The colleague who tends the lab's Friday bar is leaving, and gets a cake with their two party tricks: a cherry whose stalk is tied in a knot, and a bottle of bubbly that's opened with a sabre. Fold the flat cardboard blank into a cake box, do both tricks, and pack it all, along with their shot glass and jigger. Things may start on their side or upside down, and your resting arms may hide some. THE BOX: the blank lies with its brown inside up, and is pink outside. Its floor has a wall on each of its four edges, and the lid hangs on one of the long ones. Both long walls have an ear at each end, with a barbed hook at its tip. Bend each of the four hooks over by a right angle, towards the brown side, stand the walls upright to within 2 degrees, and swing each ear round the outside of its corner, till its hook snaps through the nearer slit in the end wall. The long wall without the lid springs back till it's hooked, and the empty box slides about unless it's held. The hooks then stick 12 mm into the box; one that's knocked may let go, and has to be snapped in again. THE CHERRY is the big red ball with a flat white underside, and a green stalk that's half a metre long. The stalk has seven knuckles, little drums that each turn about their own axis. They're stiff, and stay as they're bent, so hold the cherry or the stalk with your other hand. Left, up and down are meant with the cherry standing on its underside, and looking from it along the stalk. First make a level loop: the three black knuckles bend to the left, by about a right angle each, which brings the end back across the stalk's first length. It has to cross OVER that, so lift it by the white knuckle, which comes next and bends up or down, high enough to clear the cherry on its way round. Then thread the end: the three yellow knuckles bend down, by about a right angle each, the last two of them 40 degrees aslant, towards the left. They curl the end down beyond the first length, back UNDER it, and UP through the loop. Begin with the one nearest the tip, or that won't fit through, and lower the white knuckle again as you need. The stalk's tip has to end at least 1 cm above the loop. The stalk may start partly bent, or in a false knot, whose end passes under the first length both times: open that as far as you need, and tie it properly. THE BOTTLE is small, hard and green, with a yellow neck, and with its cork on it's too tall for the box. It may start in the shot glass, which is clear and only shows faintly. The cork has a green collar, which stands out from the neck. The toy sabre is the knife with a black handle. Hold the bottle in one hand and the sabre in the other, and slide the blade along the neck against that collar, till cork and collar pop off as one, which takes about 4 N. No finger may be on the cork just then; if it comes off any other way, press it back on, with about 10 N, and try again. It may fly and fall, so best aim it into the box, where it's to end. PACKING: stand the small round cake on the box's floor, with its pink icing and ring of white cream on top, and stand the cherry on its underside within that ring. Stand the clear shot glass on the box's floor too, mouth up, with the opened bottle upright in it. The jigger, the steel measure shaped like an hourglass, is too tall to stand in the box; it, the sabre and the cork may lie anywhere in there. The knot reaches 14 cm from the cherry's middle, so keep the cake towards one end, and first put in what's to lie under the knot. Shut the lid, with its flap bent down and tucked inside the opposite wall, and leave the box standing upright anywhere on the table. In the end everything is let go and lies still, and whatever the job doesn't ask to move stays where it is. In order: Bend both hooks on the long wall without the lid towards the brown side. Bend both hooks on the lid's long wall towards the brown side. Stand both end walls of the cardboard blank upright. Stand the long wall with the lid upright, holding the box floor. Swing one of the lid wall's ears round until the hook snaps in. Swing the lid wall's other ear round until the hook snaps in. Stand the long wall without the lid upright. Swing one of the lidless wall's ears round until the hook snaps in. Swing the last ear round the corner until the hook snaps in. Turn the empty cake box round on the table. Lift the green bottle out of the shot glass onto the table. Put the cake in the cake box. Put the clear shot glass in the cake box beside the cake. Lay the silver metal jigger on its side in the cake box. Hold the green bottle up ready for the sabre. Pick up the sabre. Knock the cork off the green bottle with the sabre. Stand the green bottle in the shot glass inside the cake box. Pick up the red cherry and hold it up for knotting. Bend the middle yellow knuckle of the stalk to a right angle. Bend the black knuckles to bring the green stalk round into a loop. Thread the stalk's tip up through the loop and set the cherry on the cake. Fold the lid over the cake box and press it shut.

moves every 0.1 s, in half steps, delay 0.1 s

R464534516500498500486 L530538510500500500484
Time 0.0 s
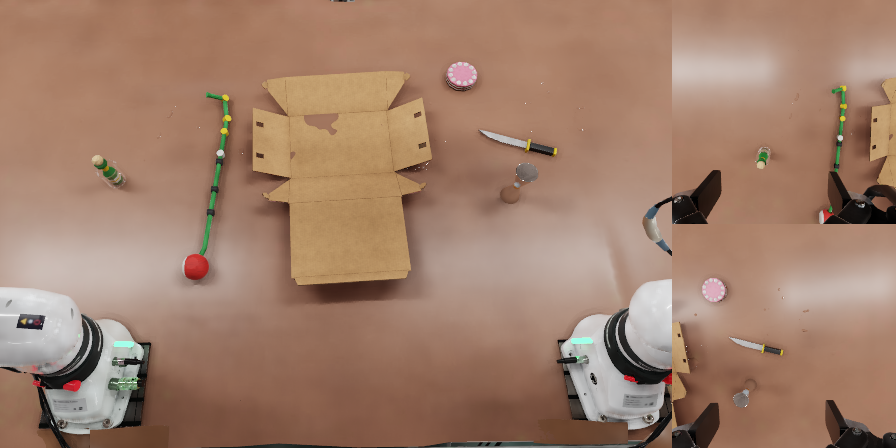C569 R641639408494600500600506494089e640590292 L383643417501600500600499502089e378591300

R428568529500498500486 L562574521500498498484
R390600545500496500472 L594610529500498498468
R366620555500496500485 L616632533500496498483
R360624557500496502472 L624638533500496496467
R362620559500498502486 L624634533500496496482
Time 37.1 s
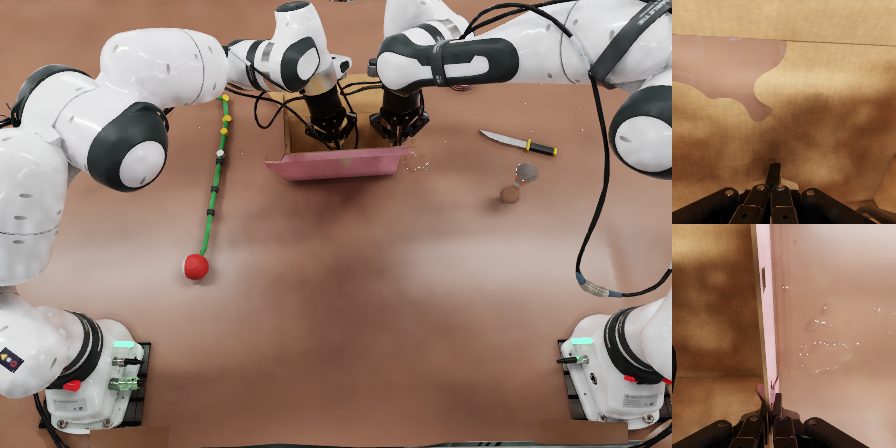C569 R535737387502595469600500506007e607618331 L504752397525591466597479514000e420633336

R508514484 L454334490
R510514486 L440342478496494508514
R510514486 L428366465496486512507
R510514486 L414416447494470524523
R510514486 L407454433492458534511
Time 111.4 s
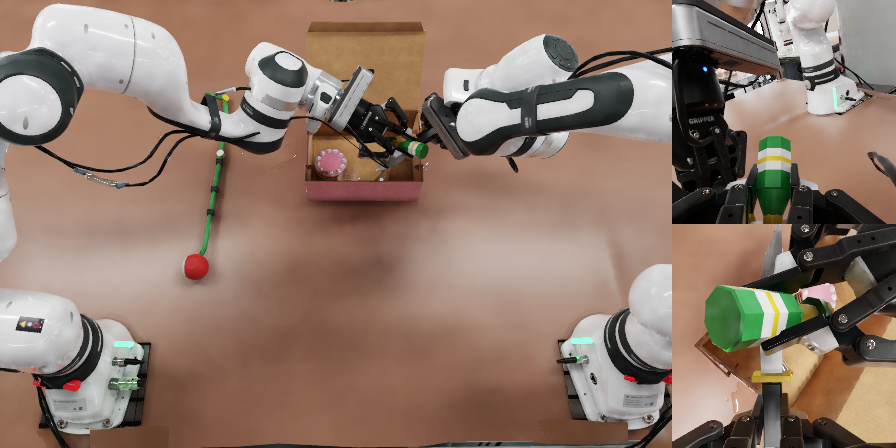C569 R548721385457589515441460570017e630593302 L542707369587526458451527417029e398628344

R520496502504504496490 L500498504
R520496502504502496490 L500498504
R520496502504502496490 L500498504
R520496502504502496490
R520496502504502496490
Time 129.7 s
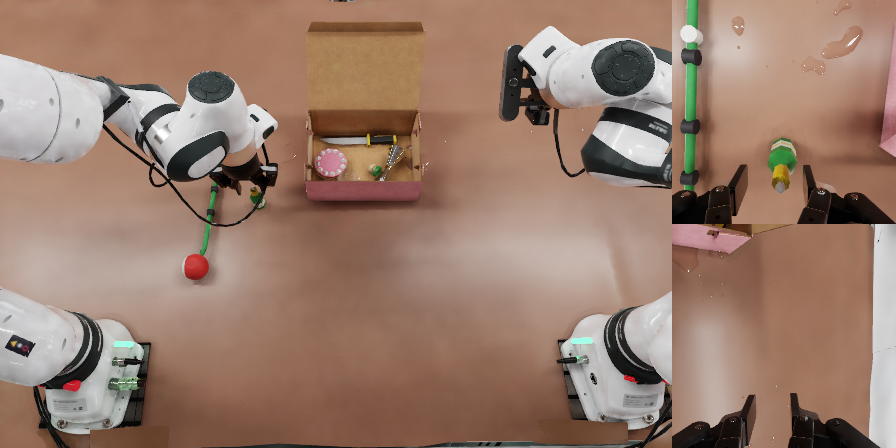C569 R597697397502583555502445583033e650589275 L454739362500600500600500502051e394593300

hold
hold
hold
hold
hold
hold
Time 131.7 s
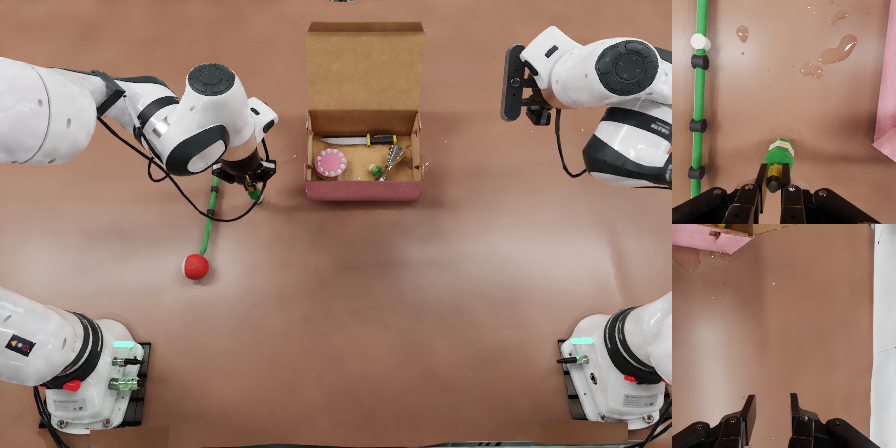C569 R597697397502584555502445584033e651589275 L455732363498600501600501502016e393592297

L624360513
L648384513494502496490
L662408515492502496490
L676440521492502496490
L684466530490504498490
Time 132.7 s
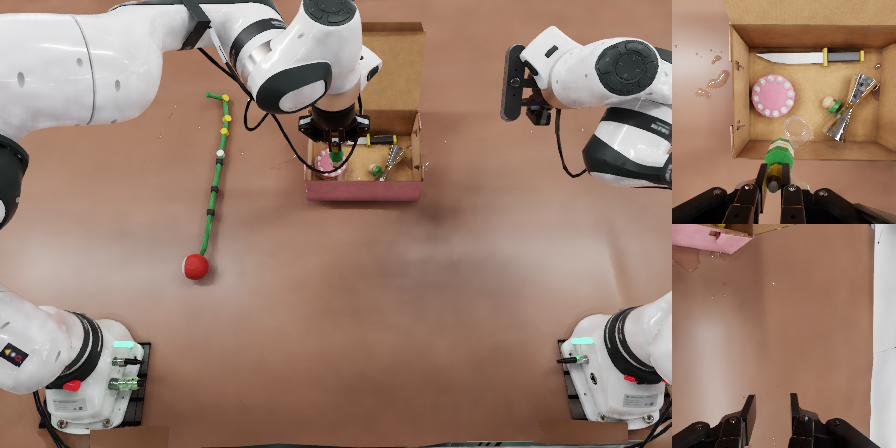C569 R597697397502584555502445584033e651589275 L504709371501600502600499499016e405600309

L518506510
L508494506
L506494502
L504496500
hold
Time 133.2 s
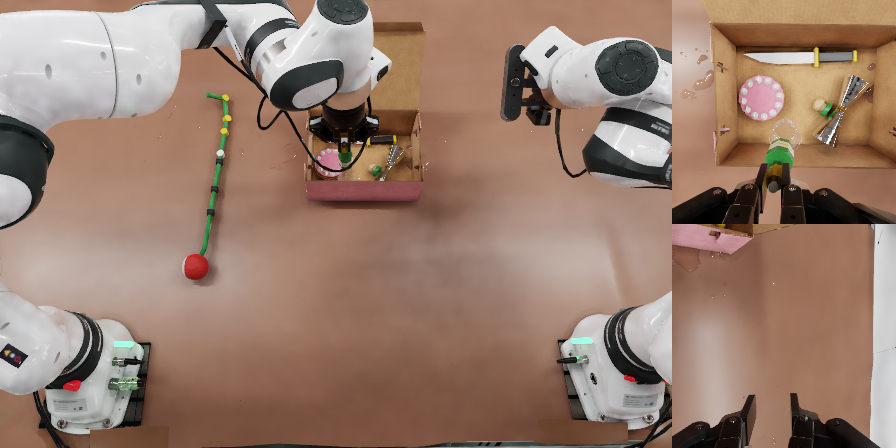C569 R597697397502584555502445584033e651589275 L506709372501600501600499499016e408603312

L504500498
L506502498
L506502498
L506502498
L506502498
L506502500
L506502500
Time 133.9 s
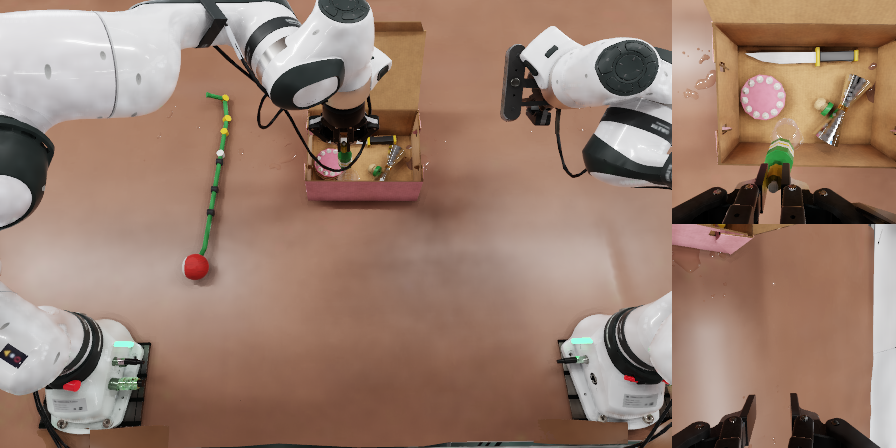C569 R597697397502584555502445584033e651589275 L506709372500600500600500499016e408603312

L506504500
L504506500
L504506502
L504506502
L504506500
L506506500
L506506500
L506506500
L504506500
L504506500
L512526498500502502490
L518546496502502506490
L520566496502500506490
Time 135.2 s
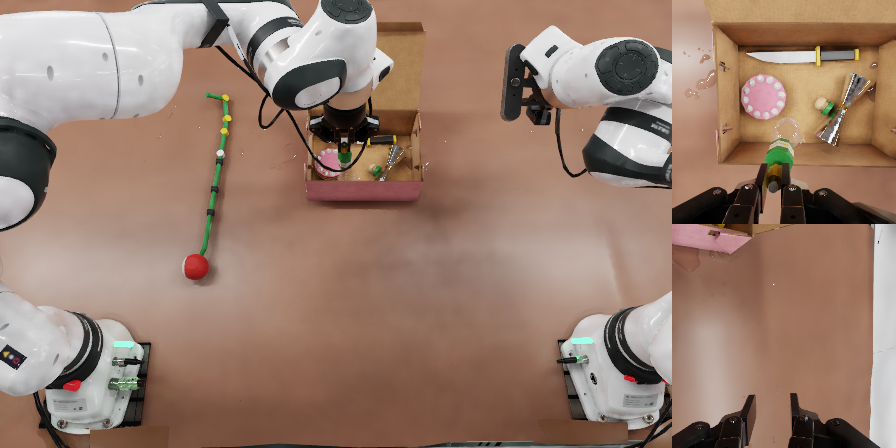C569 R597697397502584555502445584033e651589275 L506710372499600501600501498016e409604312

L522578496
L520582502
L516582506
L512578508
L508576508
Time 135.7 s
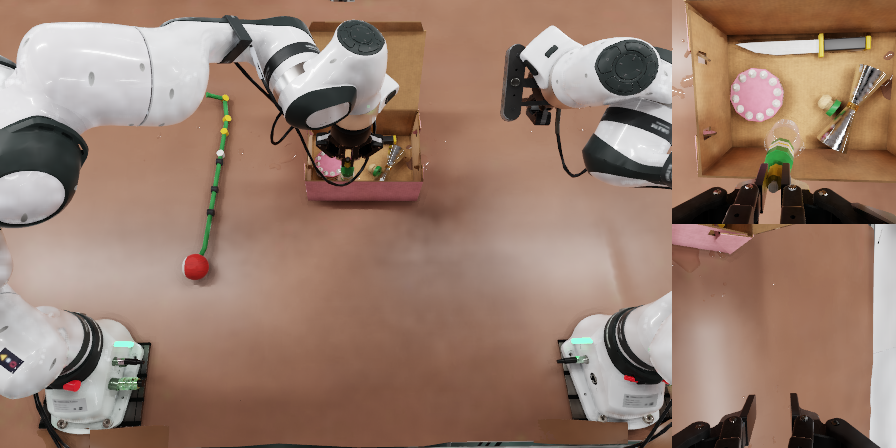C569 R597697397502584555502445584033e651589275 L507723370496600501600504498016e414608316

L508568504
L506564502
L506556500
L504552500
L502536500
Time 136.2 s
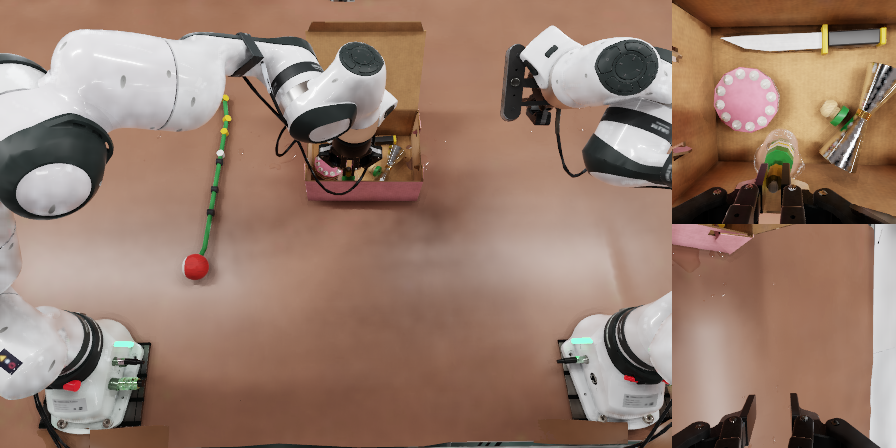C569 R597697397502584555502445584033e651589275 L508734371496600500600504498016e417613320

L502522500
L502512500504498498516
L502506500504498498516
L502506500504498498516
L502506500504498498508
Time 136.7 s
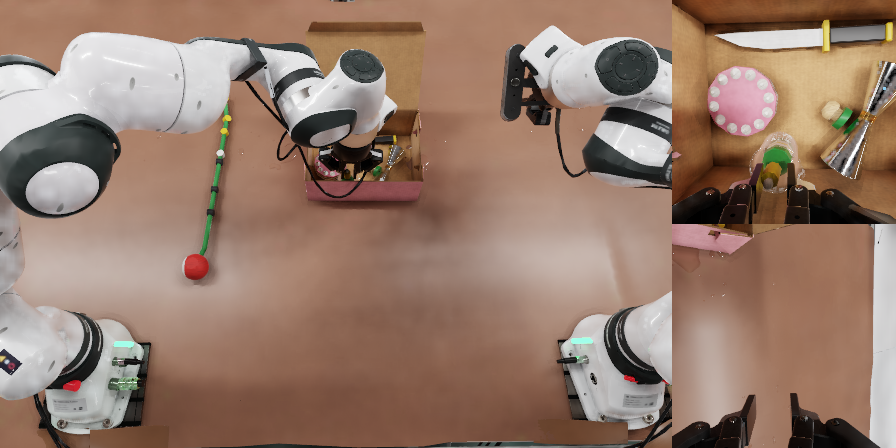C569 R597697397502584555502445584033e651589275 L508737371496600501600504497032e418614320

L496484496
L492462494
L492424494
L490390492
L444378474488498500500
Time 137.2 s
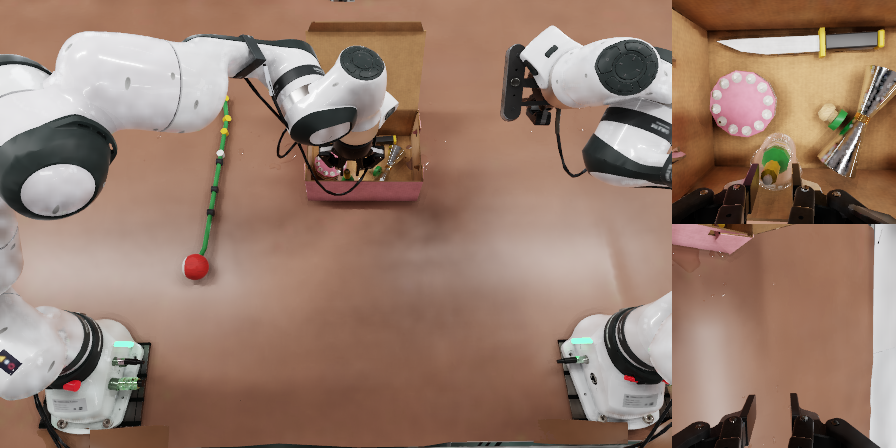C569 R597697397502584555502445584033e651589275 L508731373496600503600504497032e416611318

L402380455474498502500
L356412441466500502500
L323444437466500500500
L307480428468500500500
L303500420470502500500
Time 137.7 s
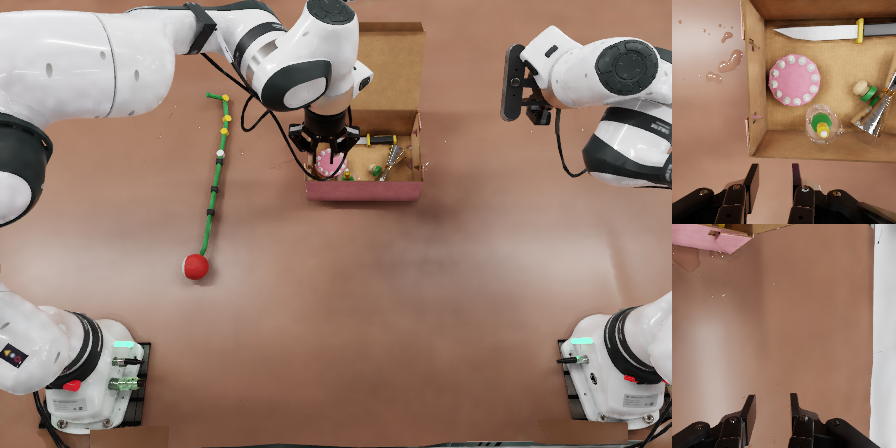C569 R597697397502584555502445584033e651589275 L491715368493599489600507498032e406602311

L305516414470502500500
L309524414472502500500
L315536418472500498500
L319546423474500498500
L327564427472498498500
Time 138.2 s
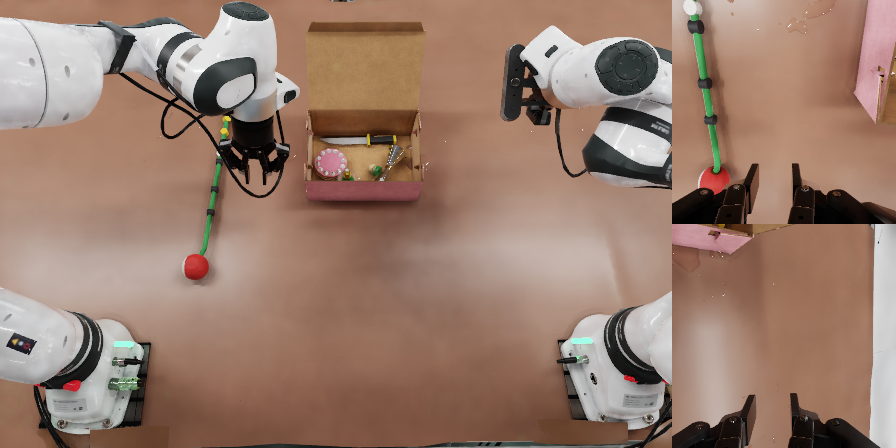C569 R597697397502584555502445584033e651589275 L457719357490595470599509495032e394594302

L337578427470498498500
L373594429474498496500
L407604431478498496500
L452580450486498494500
L484554466492498494500
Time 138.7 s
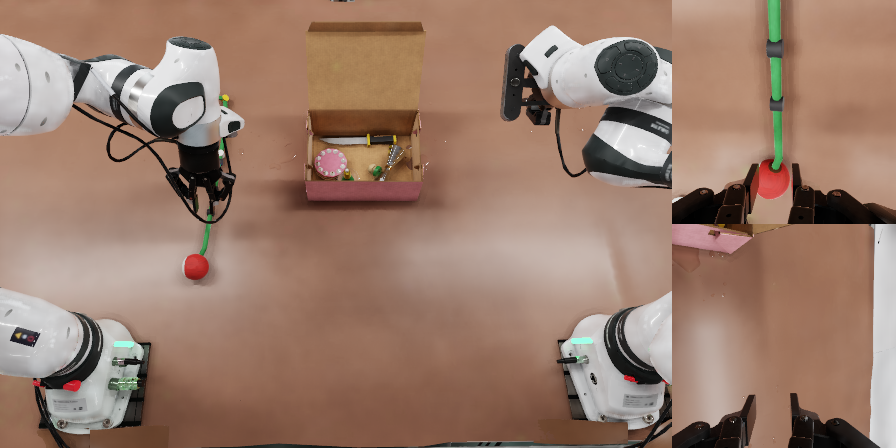C569 R597697397502584555502445584033e651589275 L430733346487588455599512494032e390593302

L500526484496498492500
L506510494498498492500
L506504496500500492500
L506504496500498492500
L506504496500498492500
L506504496500498492500
L506504496500498492500
L504504494500498492500
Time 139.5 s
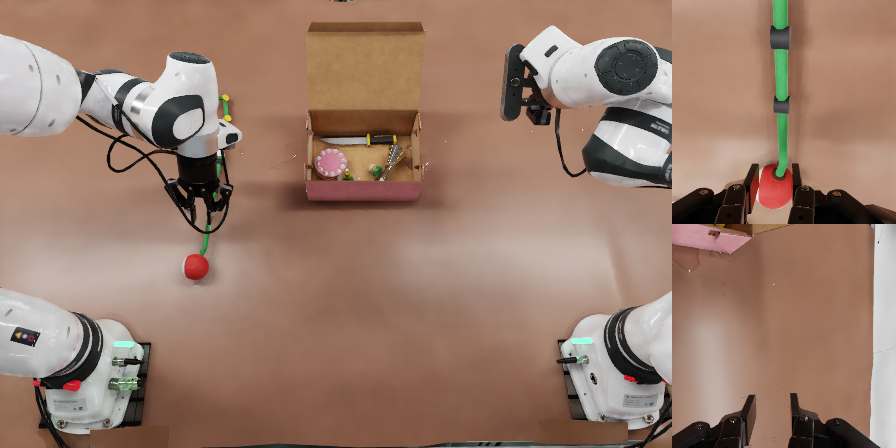C569 R597697397502584555502445584033e651589275 L429738344487587453599511493032e390594305

L502504494498498494500
L498504492
L498504492
L500504492
L500504492
L500504492
L500504492
L500504492
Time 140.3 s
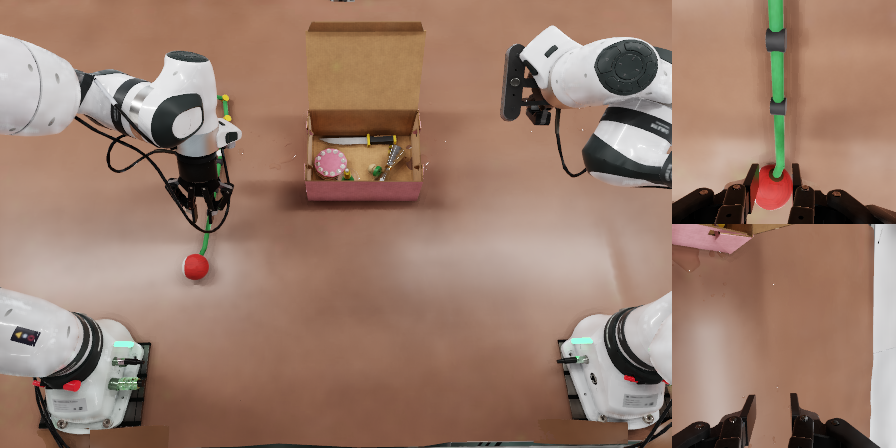C569 R597697397502584555502445584033e651589275 L429738344489587453599510494032e390594305

L498504492
L498504494
L500502496
hold
hold
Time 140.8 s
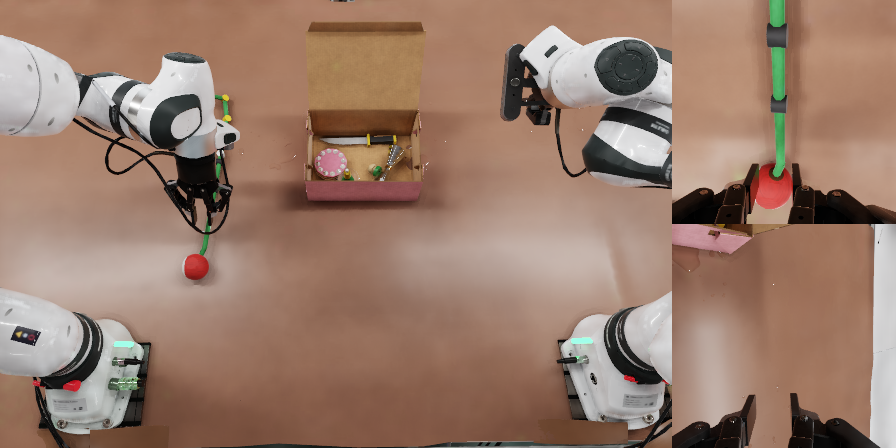C569 R597697397502584555502445584033e651589275 L429738343490587452599509494032e390594305

hold
hold
hold
hold
L498520492502500506500
L498542484504500510500
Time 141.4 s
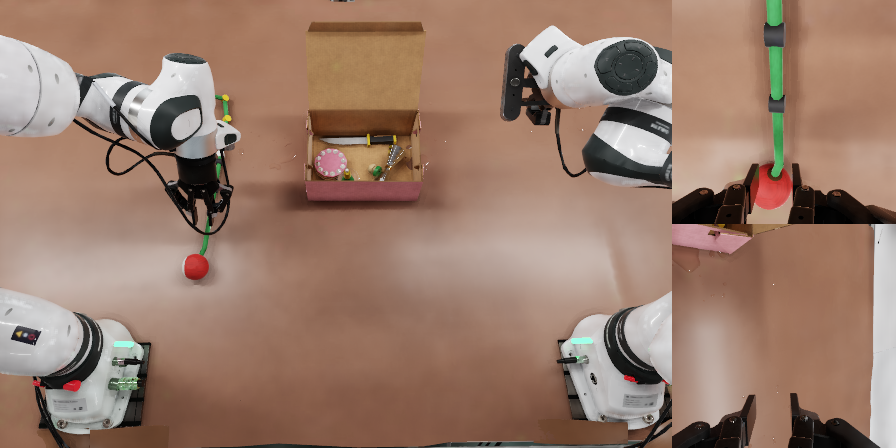C569 R597697397502584555502445584033e651589275 L429739343490587452599508494032e390594305

L496556476504500512500
L492564470502500512500
L488564470502500510500
L486562472502502510500
L488544484502502510500
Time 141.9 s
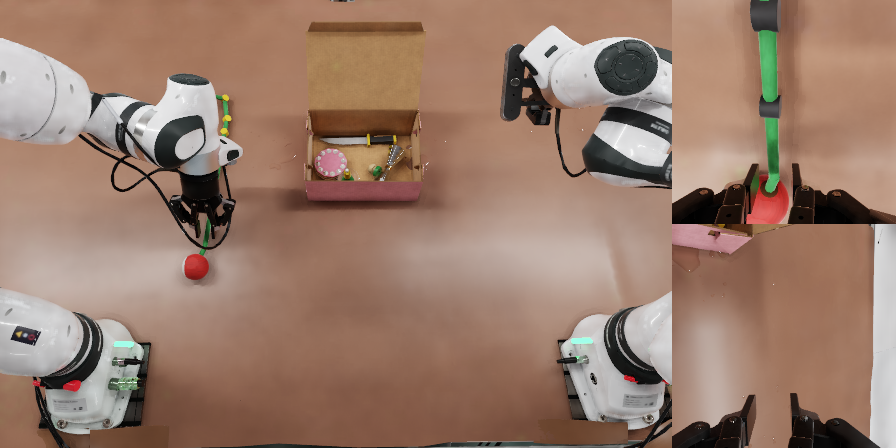C569 R597697397502584555502445584033e651589275 L429747338490587452599509495032e391596308

L492526492504502510500
L496514502504502510500
L496506504504502510500
L496504504504502510500
L496504504504502510500
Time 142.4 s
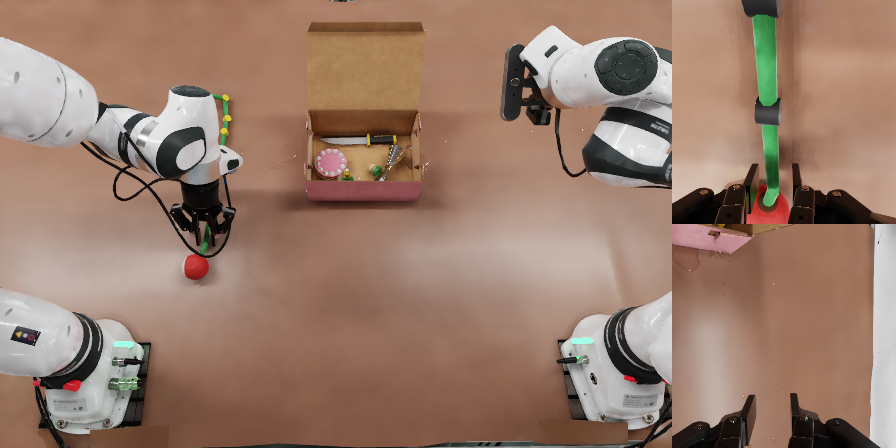C569 R597697397502584555502445584033e651589275 L428751336490587452599509495032e392597311

L496504504504502510500
L496504504504502510500
L498504504504502508500
L498504506
L498504506
L496502508
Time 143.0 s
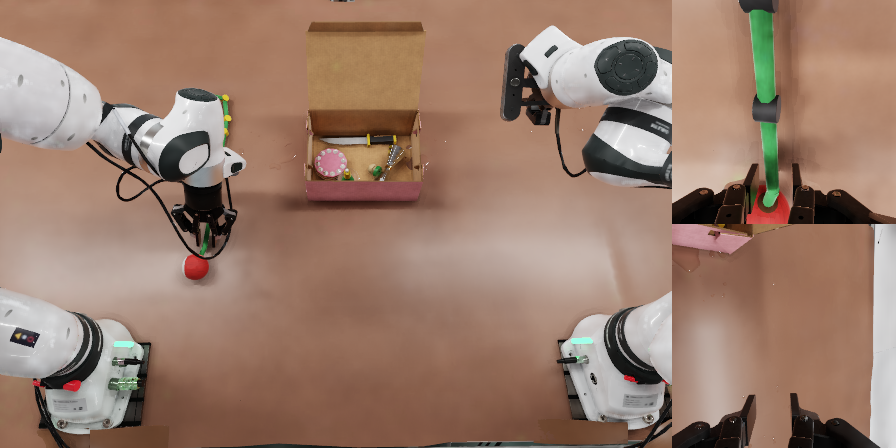C569 R597697397502584555502445584033e651589275 L428751335486587454599513494032e393597311

L496502508
L496502508
L496502508
L496502508
L498502506
L500502504
L502502502
hold
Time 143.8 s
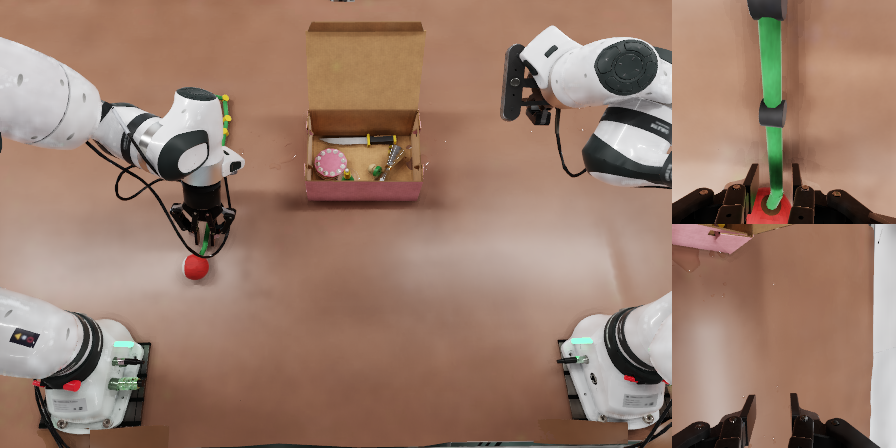C569 R597697397502584555502445584033e651589275 L427751336485588454599513494032e393597311

hold
hold
hold
hold
hold
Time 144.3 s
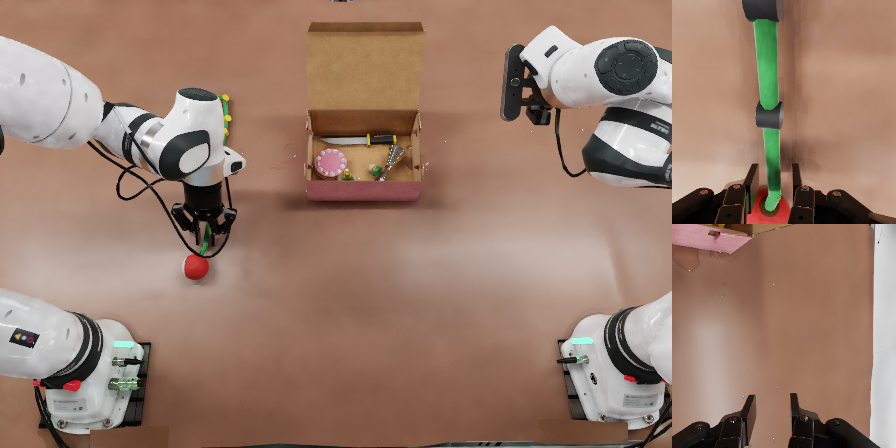C569 R597697397502584555502445584033e651589275 L428752336485587454599513494032e393597311

hold
R458490472494516514509 L500498500500500500469
R416478443488530528509 L500500500500500500469
R379462417484542538517 L500500500500500500470
R361448401482546542509 L500498500500500500487
R363436395484546544517 L500500500500500500489
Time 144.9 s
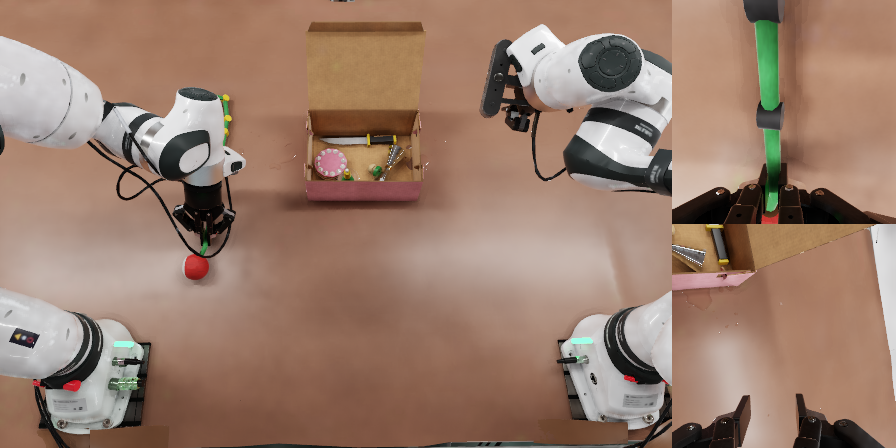C569 R584696390498587550522452585047e650589274 L428752336485588454599513494012e393597311

R369430395484546544509 L500500500500500500489
R377430397484548544517 L500500500500500500489
R377432399482548544509
R375438399480548546517 L500468500
R373442399480550546509 L500438500
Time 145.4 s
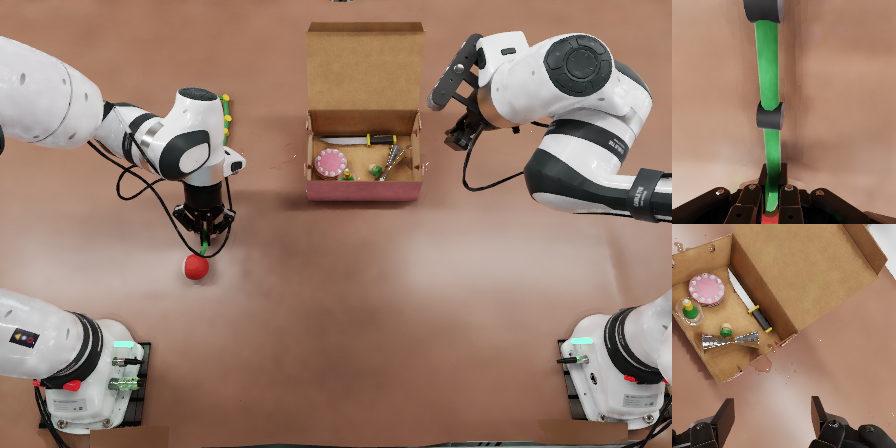C569 R555685371486589543558472577069e650589271 L428752336485588454599513494012e393597311

R371450399478554550509 L498410500
R369458401478556552500 L498384498
R371482407476560556500 L498370494
R373504417476562560500 L500366488
R394540451478552550500 L548376498508498478490
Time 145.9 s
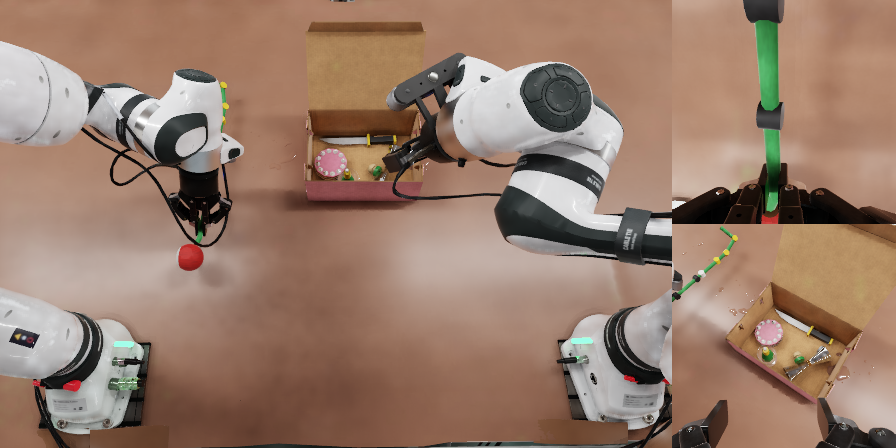C569 R529677350470587539585506552078e647589268 L427740339483587454599516493012e391594303

R420570485482542540500 L596390511516500460490
R458562512488526524500 L638398523522504446490
R482542524494514512500 L656402531527506438490
R498516522498506506500 L662404537531506436490
R502498518 L662404541531506436490
